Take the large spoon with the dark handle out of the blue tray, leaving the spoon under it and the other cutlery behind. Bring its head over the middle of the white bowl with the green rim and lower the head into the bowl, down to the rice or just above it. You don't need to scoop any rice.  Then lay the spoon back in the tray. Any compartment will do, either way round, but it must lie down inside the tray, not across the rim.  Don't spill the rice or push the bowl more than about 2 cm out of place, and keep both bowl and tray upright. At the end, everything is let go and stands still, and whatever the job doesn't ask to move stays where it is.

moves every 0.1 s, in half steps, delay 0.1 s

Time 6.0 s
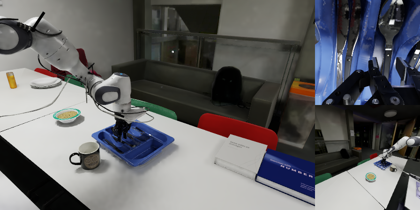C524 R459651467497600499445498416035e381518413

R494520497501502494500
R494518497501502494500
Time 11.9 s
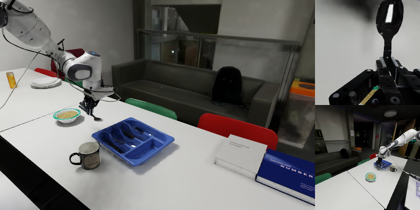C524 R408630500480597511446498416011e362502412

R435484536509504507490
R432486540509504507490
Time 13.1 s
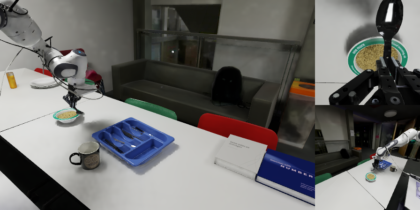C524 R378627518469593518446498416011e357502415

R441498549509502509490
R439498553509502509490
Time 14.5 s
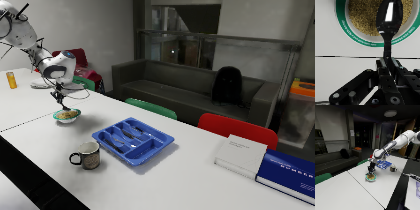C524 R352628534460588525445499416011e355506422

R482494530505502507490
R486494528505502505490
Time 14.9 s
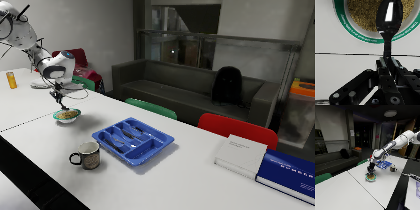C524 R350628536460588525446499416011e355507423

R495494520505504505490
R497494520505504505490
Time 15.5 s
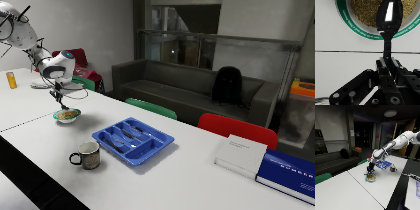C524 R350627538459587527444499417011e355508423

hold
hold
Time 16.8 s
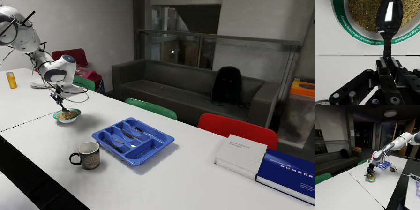C524 R350632538458587527443498418011e357510425

R502520496
R502518498
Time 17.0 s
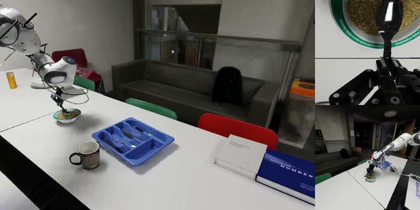C524 R350634538458587527443498418011e358511426

R502516498
R502518498
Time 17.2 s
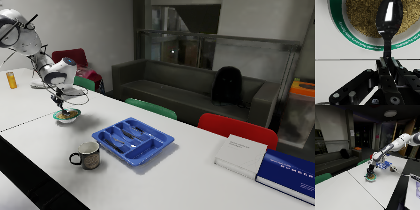C524 R350635538458587527443498418011e358512426

R502520500
R500516500
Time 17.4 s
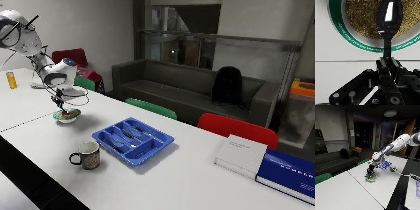C524 R350636538458587527443498418011e358512427

R500510500
R502506500
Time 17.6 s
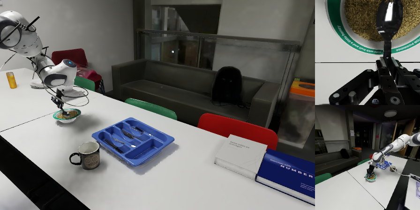C524 R350638538458587527443498418011e358513427

R502504500
R502504500
R502504500
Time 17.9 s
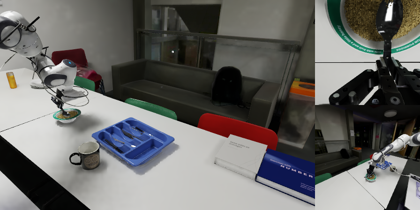C524 R350638538458587527443498418011e358513427

R502504500
R502504500
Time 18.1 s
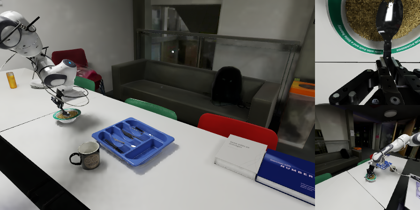C524 R350638538458587527444499417011e358513427

R502504500
R500504500
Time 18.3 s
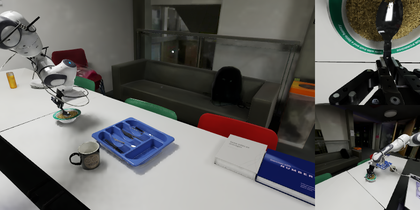C524 R350638538458587527444499417011e358513427

hold
hold
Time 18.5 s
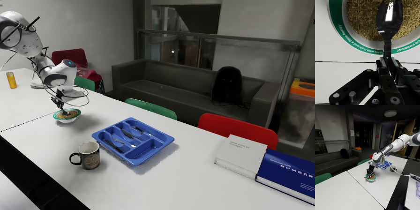C524 R350638538458587527444499417011e359513427

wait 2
R500482498
R500462498
R509428493
R516396486
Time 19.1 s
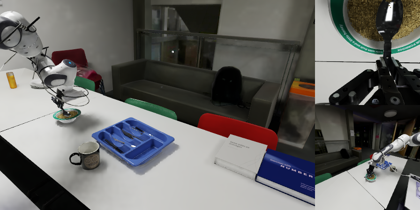C524 R350637538458587528444500417011e359513427

R537398464496500498490
R555412445491500493490
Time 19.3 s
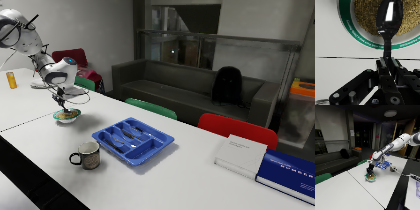C524 R352632539459586529444501417011e358511425

R566434428487500490490
R571462414485500490490
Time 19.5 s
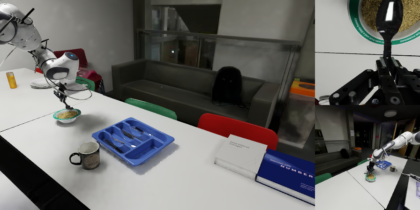C524 R357627538460587530444502417011e358508422

R574476411483500488490
R576484409483500488490
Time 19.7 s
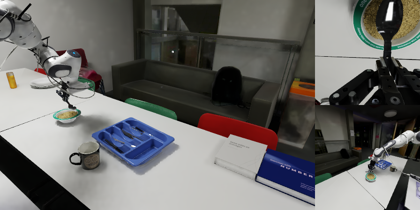C524 R363625535462588528443502418011e358506420

R552484424487500490490
R552482426487500490490
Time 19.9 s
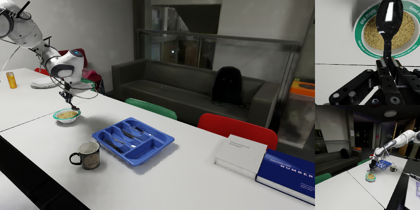C524 R368625531464589527443502418011e359505419

R556480424487498490490
R567480418485498488490
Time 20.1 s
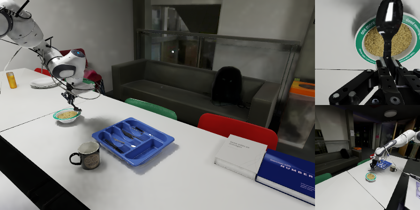C524 R373626528466590526442502418011e360505417

R552476428487498490490
R554476426487500490490
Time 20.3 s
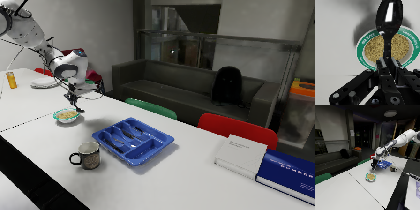C524 R379626524468592524442501418011e360504416

R556478424487498490490
R567478418487498490490
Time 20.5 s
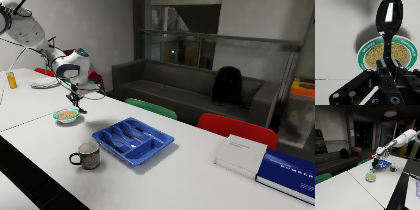C524 R383627521470593523442501418011e361504415

R551478430489498493490
R553478428487500492490
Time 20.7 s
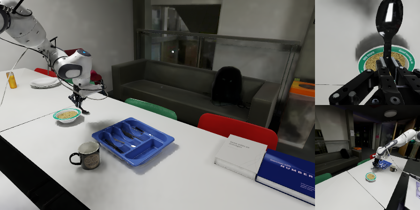C524 R389627517472593522442501418011e361503414

R556478426487500490490
R564478422485500488490
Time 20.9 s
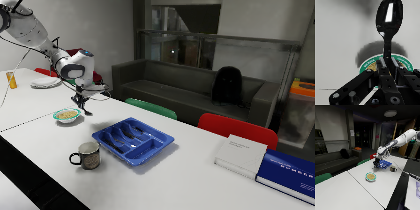C524 R394627514473594520442501419011e362503413

R547476431487500492490
R551474430489500493490
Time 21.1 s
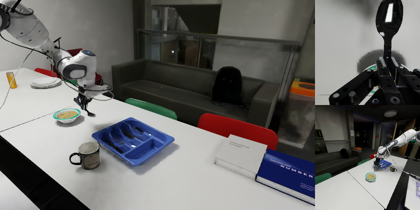C524 R399628511476595519442501419011e363503412

R555474428489500493490
R566476422487500490490
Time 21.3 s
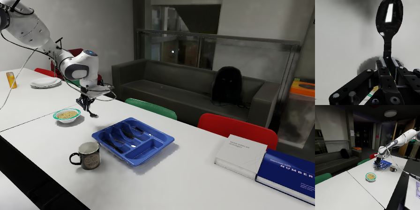C524 R403628508478596518441501419011e363503411

R549476432487500492490
R551476432487500492490
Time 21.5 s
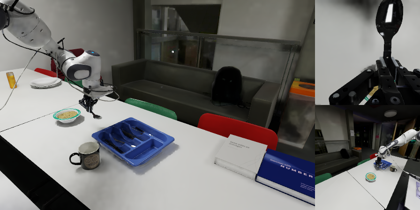C524 R409628504480597516441501419011e364503411

R553474432487500492490
R565474430487500490490
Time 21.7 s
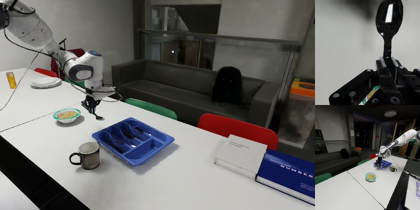C524 R413629501482597515441501419011e365502410

R550472440489500493490
R554472440489500493490
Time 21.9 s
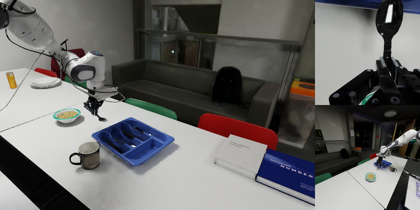C524 R418629497484598513441501419011e365502409

R558472439489500493490
R569474434487500490490
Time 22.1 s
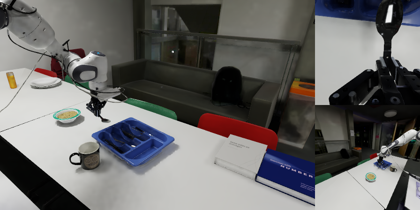C524 R423629494486598512441501419011e366502408

R553474444489500495490
R556476443489500495490
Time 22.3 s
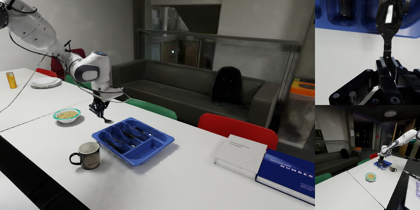C524 R428629490489599510441502419011e367502408

R562478443489502493490
R572480439489502493490
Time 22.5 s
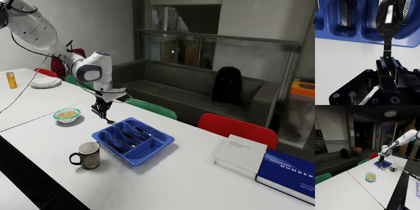C524 R432628487490599509441502419011e368503407

R557482451489502495490
R561486449489502495490
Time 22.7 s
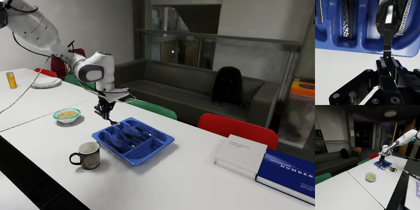C524 R436628484492599508440502420011e368503406

R565490448489500493490
R574490443487500492490
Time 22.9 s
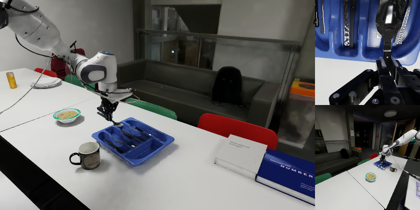C524 R442628480494600506440502420011e369503406

R558490453489502495490
R558498457489502495490
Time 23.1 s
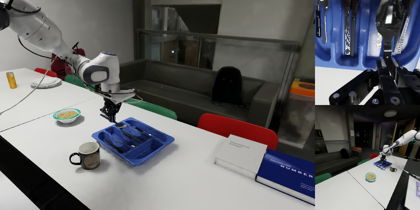C524 R447628476497600505440502420011e371504406

R551504460489502495490
R549506462489502495490
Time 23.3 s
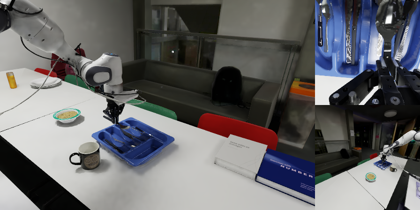C524 R451629473498600503440501420011e372505406

R542504467491502495490
R533508476493502495490
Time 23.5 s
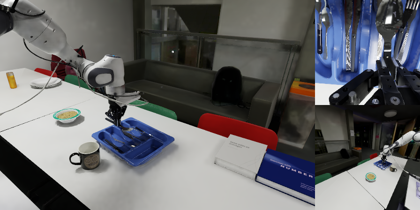C524 R454631471499600501440501420011e374506406

R524508483495502495490
R520510488
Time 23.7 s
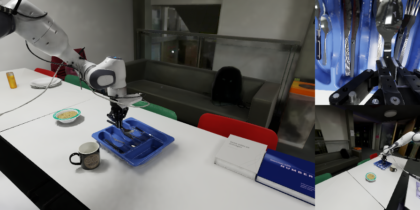C524 R456633469499600500440500420011e375507406

R519508490
R519506490
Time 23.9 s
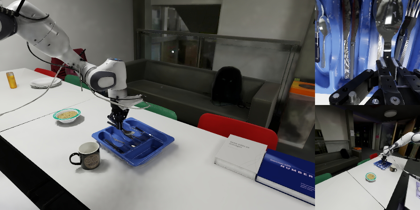C524 R456634469499600500440500420011e375508407

R519504490
R520502488
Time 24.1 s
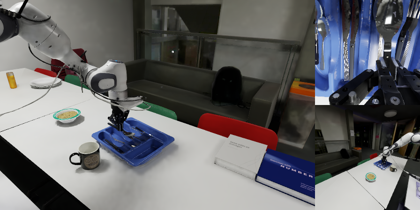C524 R457636469499600500440500420011e376509407

R517502490
R515496490
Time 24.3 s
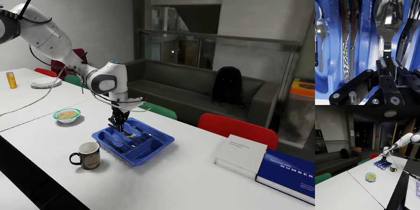C524 R457638468500600500439500420011e377510407

R515490492
R513486494
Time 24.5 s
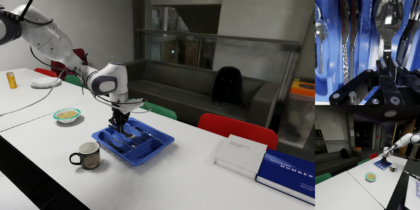C524 R457639468500600500439500420011e377510407

R513484494
R511484493
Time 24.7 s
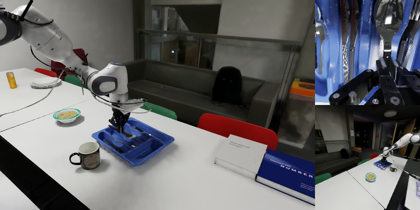C524 R458639468500600500439500420011e377510408

R511484493
R509486493
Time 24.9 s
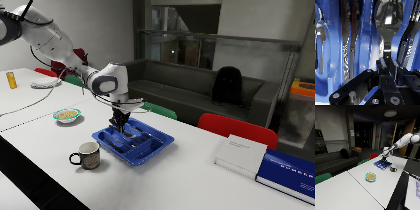C524 R458638468500600500440500420011e378510408

R505488495
R499490496
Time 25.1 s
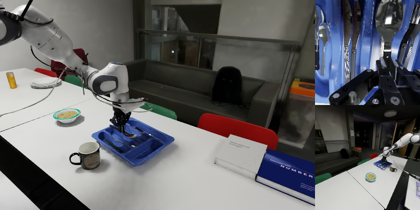C524 R459638468501600499440500420011e378510407

R494492497
R492494499
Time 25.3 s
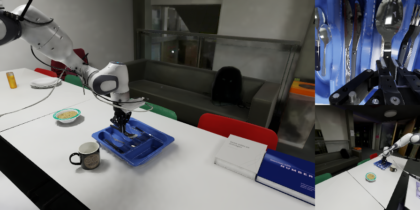C524 R460638468502600499440500420011e378510407

R492494499
R492494497
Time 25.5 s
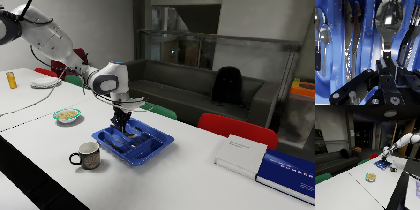C524 R460637468502600499439500420011e377510407

R493496495
R493498495
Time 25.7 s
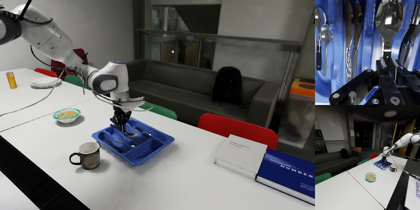C524 R460637468502600499439501421011e377510408

R493500493
R493500495
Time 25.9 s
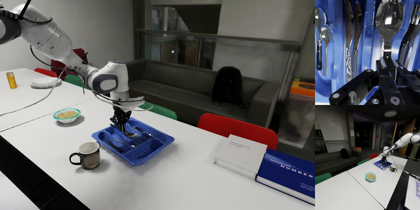C524 R460637468502600499439500421011e377510407

R495500495
hold
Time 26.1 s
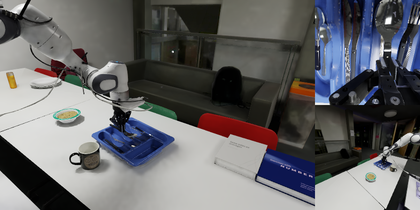C524 R459637468502600499439500421011e377510407

hold
hold
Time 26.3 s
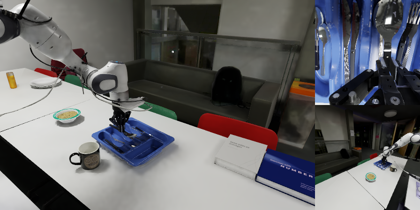C524 R459637467501600499439500421011e377510407

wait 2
R504516502
R508532503500498500490
R509550505
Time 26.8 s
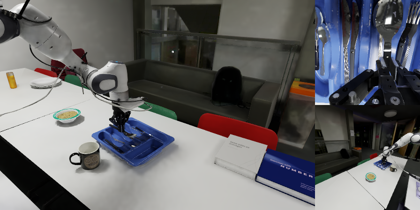C524 R459637467501600498439499421011e377510407

R513564508
R515560510
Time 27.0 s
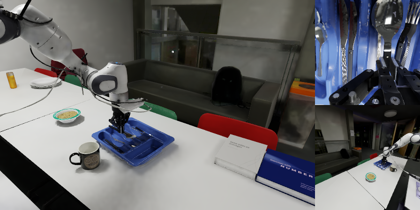C524 R458639466500600498439498421011e377510408

R521558513
R522552515
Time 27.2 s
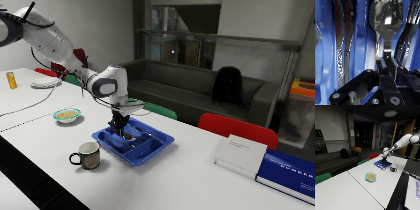C524 R457642466499600497439497420011e378512408

R524546517504498497490
R526538517504498497490
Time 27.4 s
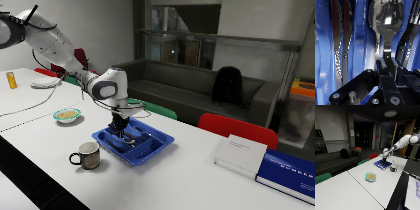C524 R457645466499600497440497420011e379513409

R524536517504498497490
R522538517504498497490
